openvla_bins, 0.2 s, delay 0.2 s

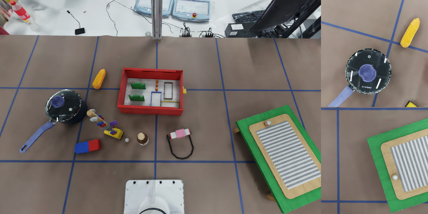R 485 -120 351, -2 36 93, -1 93 -36, 87. L -430 -158 353, -4 36 93, 96 -24 13, 87. Camera 788, 1 -36 -93

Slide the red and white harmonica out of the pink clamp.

128 128 128 128 128 128 253 142 130 127 127 145 171 255
